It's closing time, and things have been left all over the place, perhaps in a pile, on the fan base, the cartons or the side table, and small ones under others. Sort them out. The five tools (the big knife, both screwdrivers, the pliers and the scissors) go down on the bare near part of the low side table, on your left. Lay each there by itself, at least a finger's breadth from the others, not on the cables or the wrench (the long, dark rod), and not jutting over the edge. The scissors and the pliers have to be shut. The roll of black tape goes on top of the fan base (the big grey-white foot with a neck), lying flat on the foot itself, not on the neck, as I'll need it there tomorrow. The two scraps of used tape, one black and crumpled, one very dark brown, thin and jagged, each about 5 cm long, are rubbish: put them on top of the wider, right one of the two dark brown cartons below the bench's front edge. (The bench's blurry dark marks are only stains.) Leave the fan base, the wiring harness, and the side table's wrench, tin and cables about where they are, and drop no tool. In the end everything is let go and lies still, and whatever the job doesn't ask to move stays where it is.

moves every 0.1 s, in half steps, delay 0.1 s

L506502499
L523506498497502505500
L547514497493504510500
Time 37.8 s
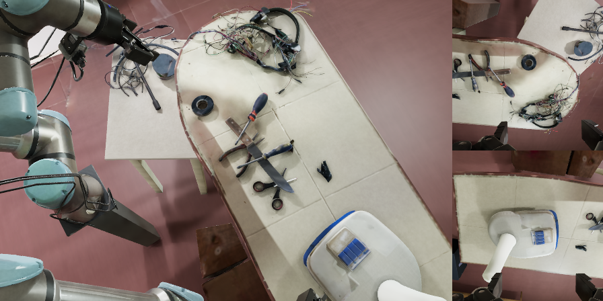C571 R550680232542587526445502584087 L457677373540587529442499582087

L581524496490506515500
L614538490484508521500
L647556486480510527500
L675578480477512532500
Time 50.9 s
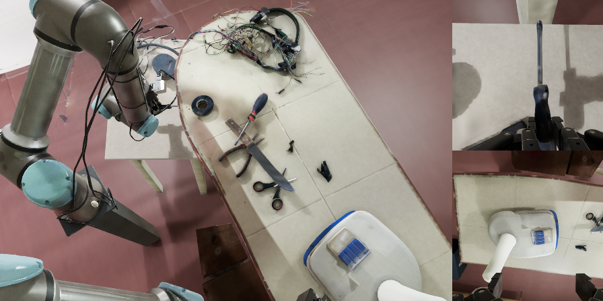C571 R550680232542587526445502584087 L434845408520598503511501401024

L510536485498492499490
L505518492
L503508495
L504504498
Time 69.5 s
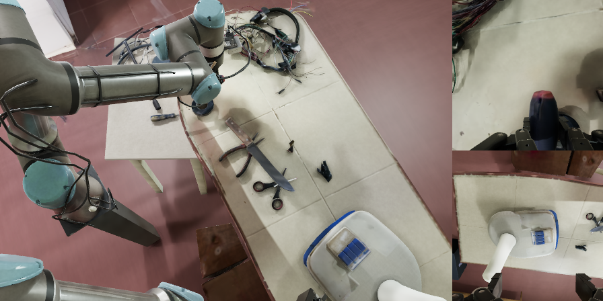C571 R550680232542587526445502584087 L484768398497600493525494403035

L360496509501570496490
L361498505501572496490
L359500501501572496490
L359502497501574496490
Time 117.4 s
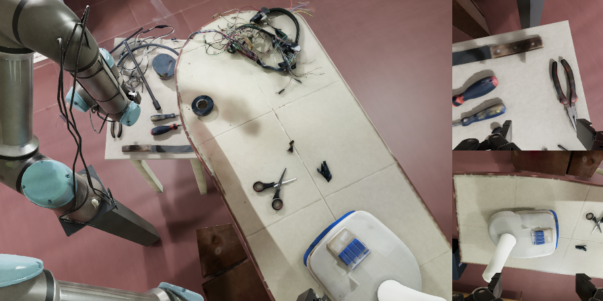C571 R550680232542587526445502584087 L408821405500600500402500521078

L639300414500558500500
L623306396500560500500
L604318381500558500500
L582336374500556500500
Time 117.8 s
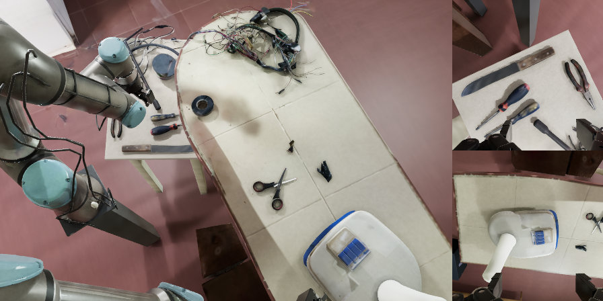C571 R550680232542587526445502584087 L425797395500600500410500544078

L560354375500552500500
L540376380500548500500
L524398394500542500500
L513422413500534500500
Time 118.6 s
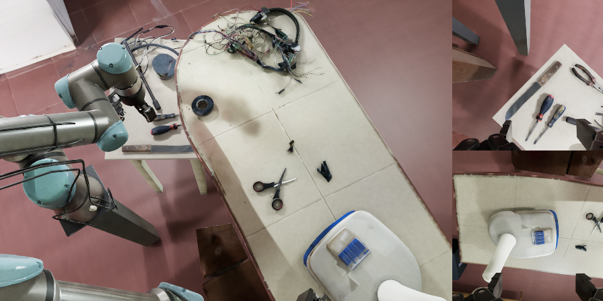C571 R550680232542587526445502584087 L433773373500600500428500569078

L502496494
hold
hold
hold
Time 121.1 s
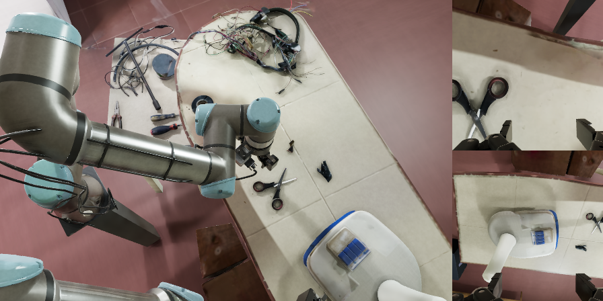C571 R550680232542587526445502584087 L526772331500600500431500572078

L593526375
L557516420
L530510458
L516506479
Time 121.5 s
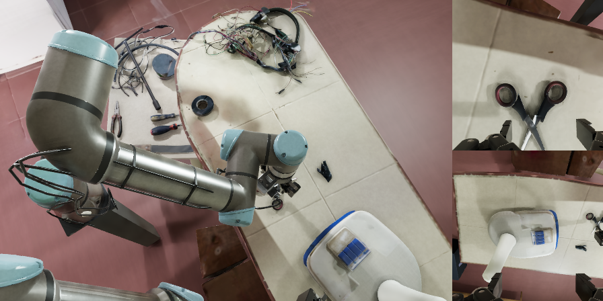C571 R550680232542587526445502584087 L537775316500600500431500572078

L508502491
L505502496
hold
hold
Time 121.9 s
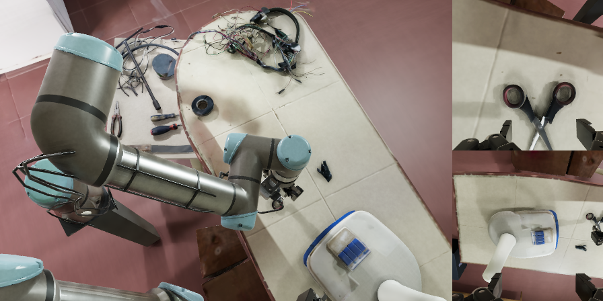C571 R550680232542587526445502584087 L538775315500600500431500572078

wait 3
L499512502
L499524502
L500534500500498500500
L499544502500496500500
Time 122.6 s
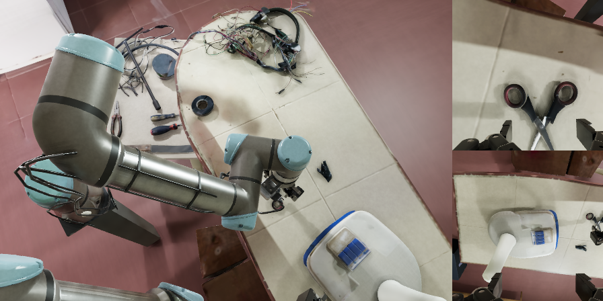C571 R550680232542587526445502584087 L539777315500600500431500572078

L499536502
L499538502
L499540502
L499540502
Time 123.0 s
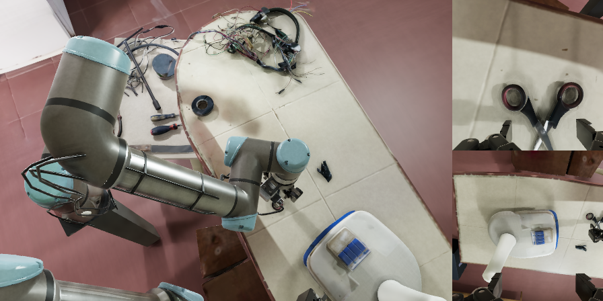C571 R550680232542587526445502584087 L539781315500600500430500571078

L499536502
L497530501
L497522501
L497514501
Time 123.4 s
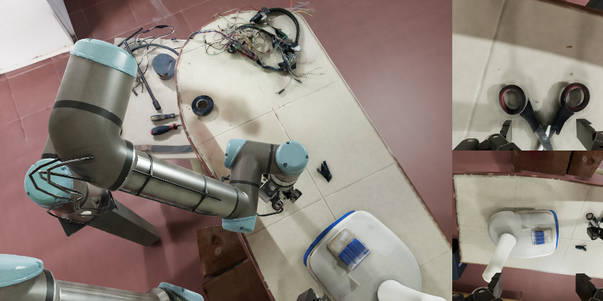C571 R550680232542587526445502584087 L539785315500600500430500571078

L497508501500500500481
L497504501500500500481
L497502501500500500481
hold
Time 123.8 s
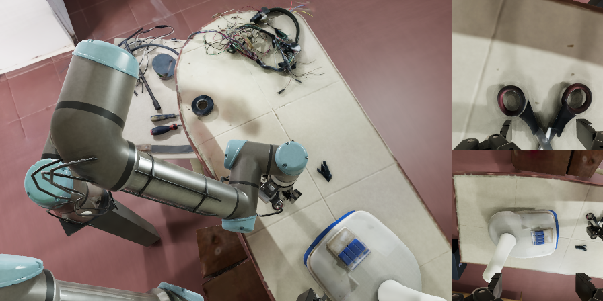C571 R550680232542587526445502584087 L539786315500600500429500571069

L499502502500500500489
hold
hold
hold
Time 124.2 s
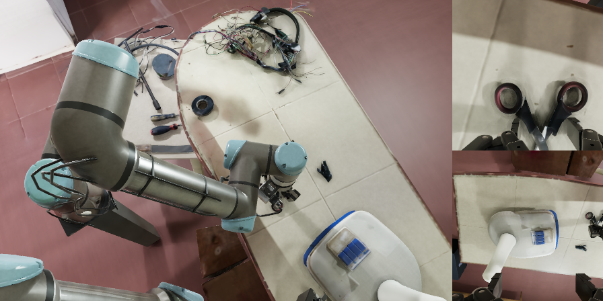C571 R550680232542587526445502584087 L538786315500600500429500571059

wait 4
L500496500500500500493
L500494500500500500493
L500492500500500500485
L501490498500500500485
L503490499500500500460
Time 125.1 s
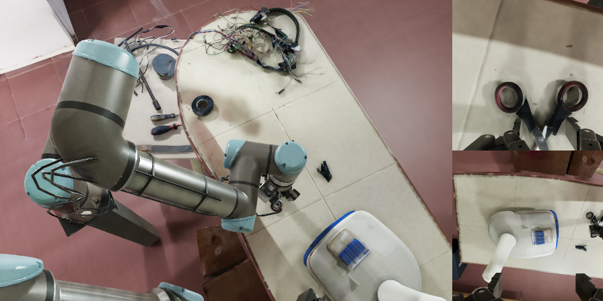C571 R550680232542587526445502584087 L538786315500600500429500571051

L503490499500500500460
L503492499500500500460
L503494499501500498460
L503494499501500498465
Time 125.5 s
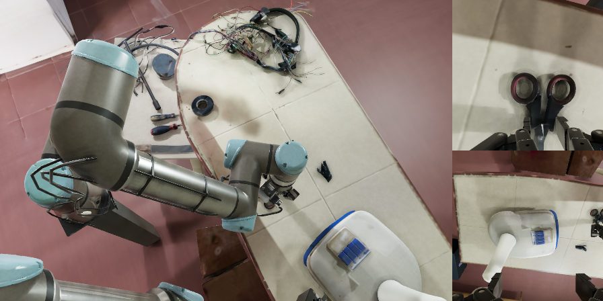C571 R550680232542587526445502584087 L538786315499600500429500571029

L503496499501500498471
L501496498501500498471
L499498497500500500471
hold
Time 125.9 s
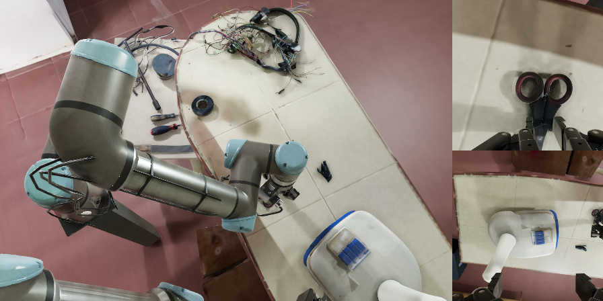C571 R550680232542587526445502584087 L539785315500600500429500571029

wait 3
L500490500
L500478500
L500466500
L503456499
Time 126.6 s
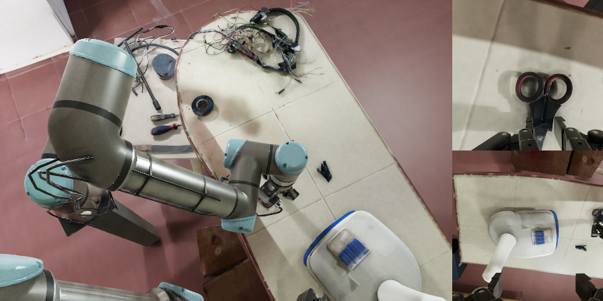C571 R550680232542587526445502584087 L538784315499600500429499571029

L504452501
L504450501
L504448501
L503452502
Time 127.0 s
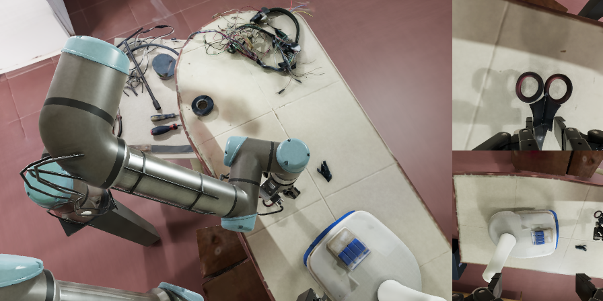C571 R550680232542587526445502584087 L538778315499600500429499571029

L503464502
L502474501
L502484501
L503490502
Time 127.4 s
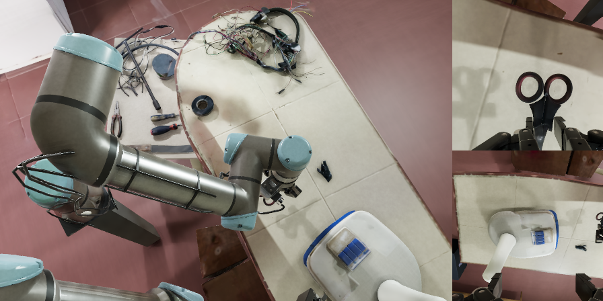C571 R550680232542587526445502584087 L538774315499600500429499571029

L504494501
L504496501
L504498501
hold
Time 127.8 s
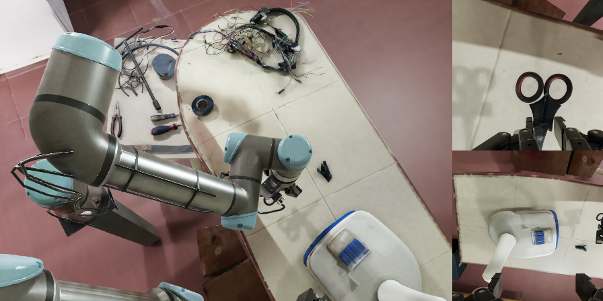C571 R550680232542587526445502584087 L538774315500600500430500571029

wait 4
L487496520
L446482575500496500490
L384464649500492500490
L303446725500488500490
L323454695500490500490
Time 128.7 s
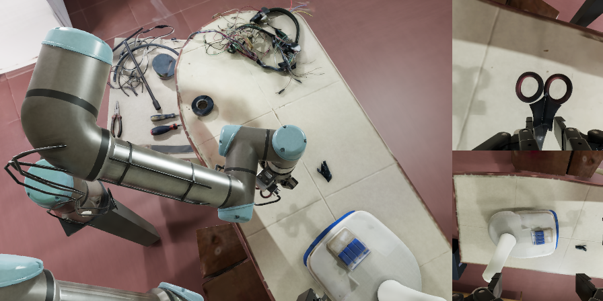C571 R550680232542587526445502584087 L531771327500600500428500569029

L361466644500492500490
L306466662500490500490
L226468687500488500490
L255474660500488500490
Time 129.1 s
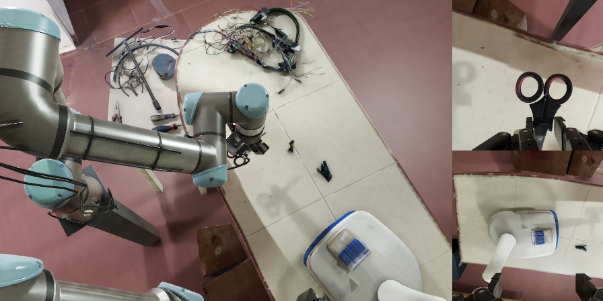C571 R550680232542587526445502584087 L509766349500600500425500566029

L308484616500492500490
L255492608499490502490
L312498576499492502490
L232506581499488502490
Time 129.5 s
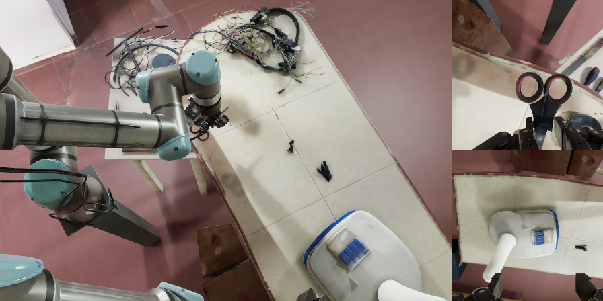C571 R550680232542587526445502584087 L481763365500600500422500563029

L289508556500490500490
L236520546500488500490
L299520527500492500490
L274530513500490500490
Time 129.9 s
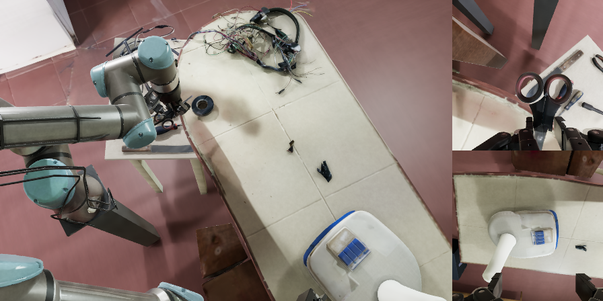C571 R550680232542587526445502584087 L453764373500600500420500559029

L281536499500490500490
L312534492500492500490
L365526488500494500490
L416518490
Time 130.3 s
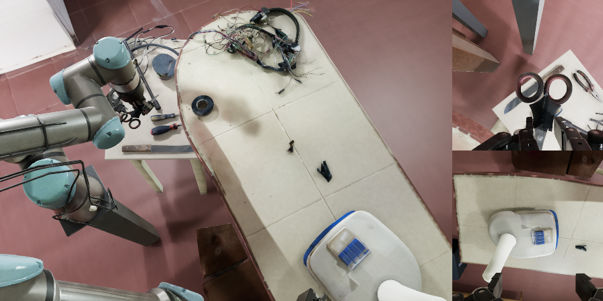C571 R550680232542587526445502584087 L429768373501600500418500557029

L455512492
L477506495
L488504497
L492502497
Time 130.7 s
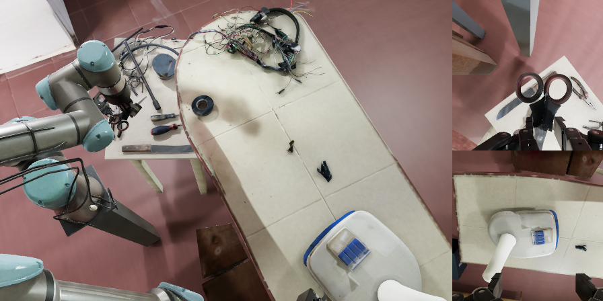C571 R550680232542587526445502584087 L424769373501600500417500556029

L497502498
hold
hold
hold
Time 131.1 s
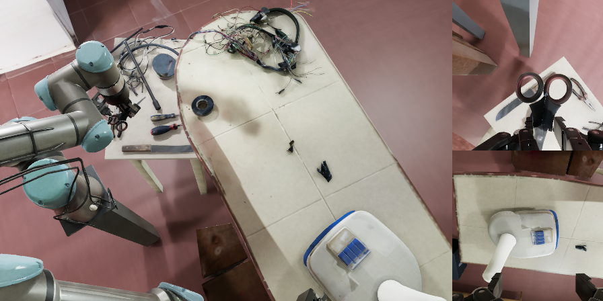C571 R550680232542587526445502584087 L423769372500600500417500556029

hold
L503502502
L507508512500496500490
L512518525500490500490
L519532544500484500490
L523548563500476500490
L525566578500470500490
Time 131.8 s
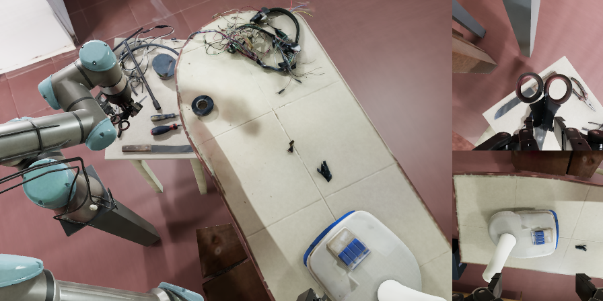C571 R550680232542587526445502584087 L424772375500600500415500552029

L524588592500466500490
L519610603500460500490
L511632612500458500490
L498654613500454500490
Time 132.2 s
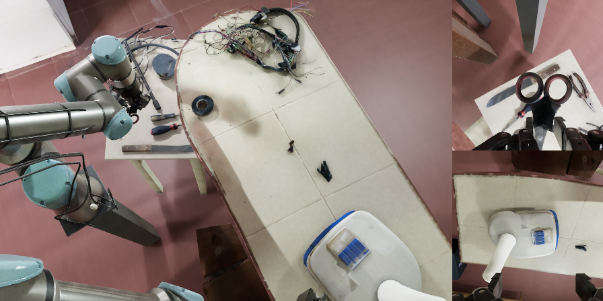C571 R550680232542587526445502584087 L427783386500600500408500539029

L485672612500452500490
L467690605502450501490
L452702593502450501490
L437708578502450501490
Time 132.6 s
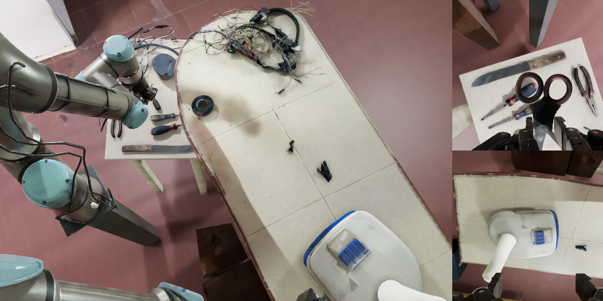C571 R550680232542587526445502584087 L426804400500600499402500520029

L425710561500452500490
L417704544501454498490
L413692527501458498490
L416674512501462498490
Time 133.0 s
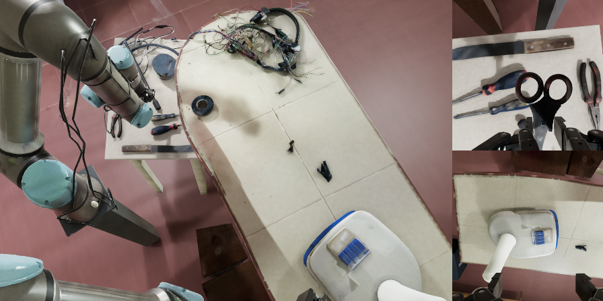C571 R550680232542587526445502584087 L417829407500600500400500500029

L423650500500468500490
L435622494500474500490
L451588492500482500490
L467556495500488500490
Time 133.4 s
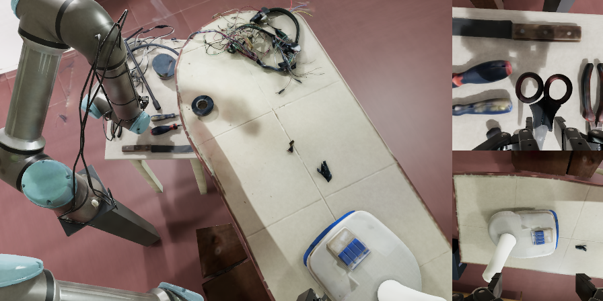C571 R550680232542587526445502584087 L408846407500600500401500487029

L481532497500492500490
L488516500
L494508501
L496504502
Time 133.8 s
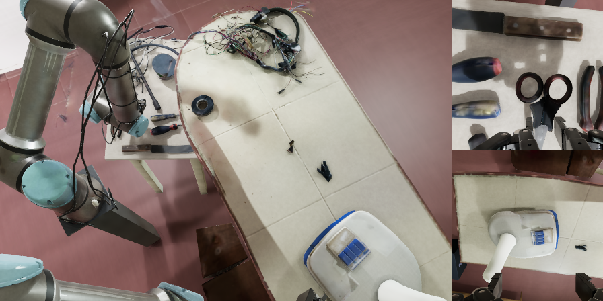C571 R550680232542587526445502584087 L406850406500600499401500484029

hold
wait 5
L503512499
L503524499
L503534499
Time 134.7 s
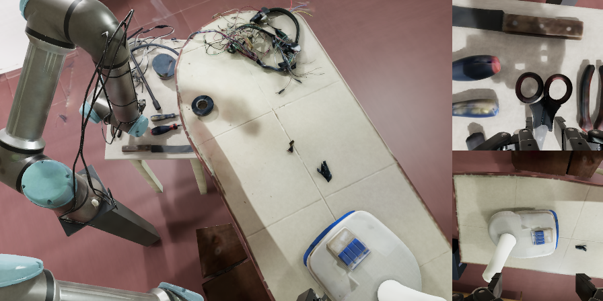C571 R550680232542587526445502584087 L406851406500600500401500484029

L503542499
L503542499
L503536499
L503530499
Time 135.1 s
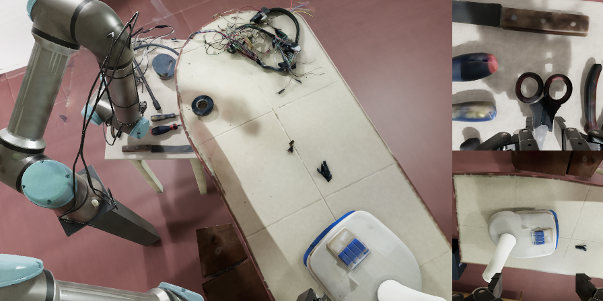C571 R550680232542587526445502584087 L406856406500600500401500484029

L503520499500502500518
L503512499500502500518
L503506499500502500518
L501504498500500500518
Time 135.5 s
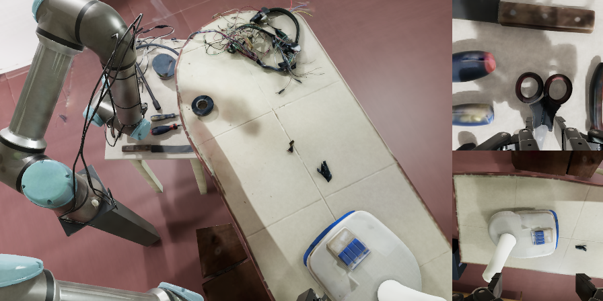C571 R550680232542587526445502584087 L406858406500600500401500484029

L501502498500500500518
hold
hold
hold
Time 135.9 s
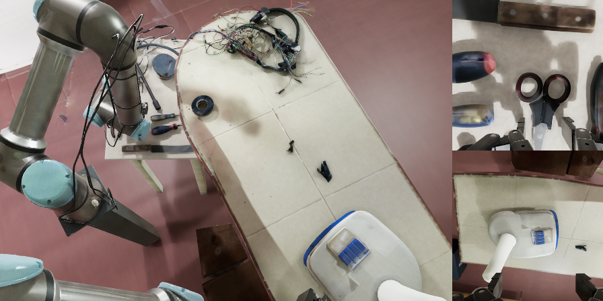C571 R550680232542587526445502584087 L406858406500600500401500484047

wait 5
L500488500
L500476500
L500464500
L501456503
L502454501
L500452500500500500540
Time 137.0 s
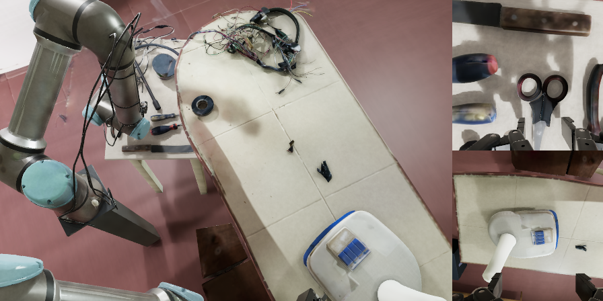C571 R550680232542587526445502584087 L406854406500600500401500484047

L500452500500500500540
L500452500500500500540
L502462501500500500540
L501474503500500500531
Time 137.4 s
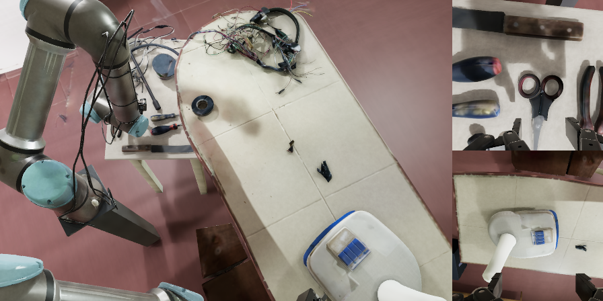C571 R550680232542587526445502584087 L406849406500600499401500484072

L501484503502500501515
L501492503
L500496500
hold
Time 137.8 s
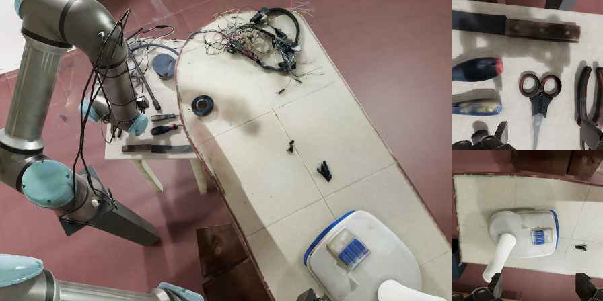C571 R550680232542587526445502584087 L406847406500600500401499484087

hold
hold
hold
hold
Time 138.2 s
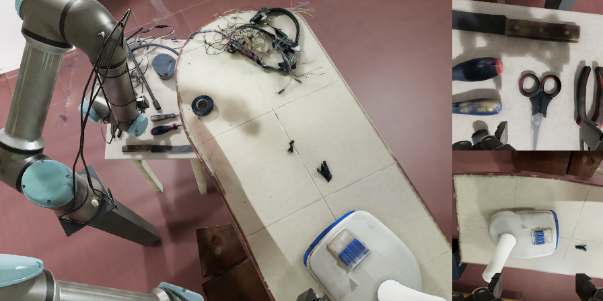C571 R550680232542587526445502584087 L406847406499600500401499484087

L502494504498502499500
L512474510498510499500
L526446519498522499500
L544408528498534499500
L558370533500548500500
L569334530500560500500
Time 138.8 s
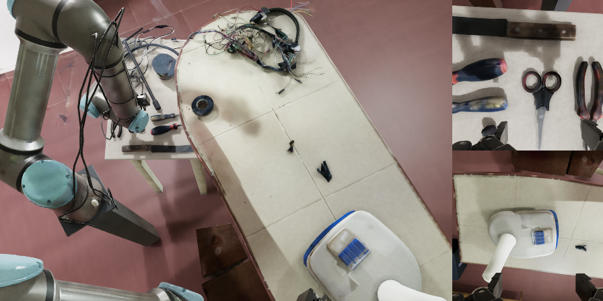C571 R550680232542587526445502584087 L409839409499600500400499494087

L571304523500570500500
L570280510500578500500
L563264491500584500500
L552258472500586500500
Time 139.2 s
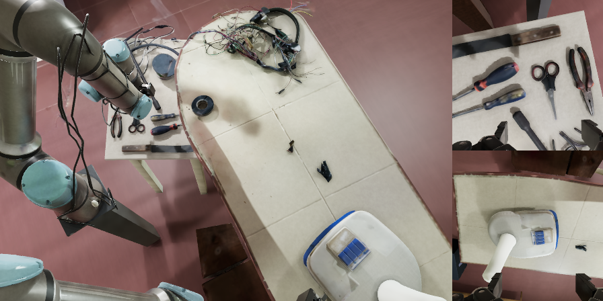C571 R550680232542587526445502584087 L418815412500600500403500523087

L539260454500586500500
L525274440498582499500
L511296431498576499500
L501324429498566499500
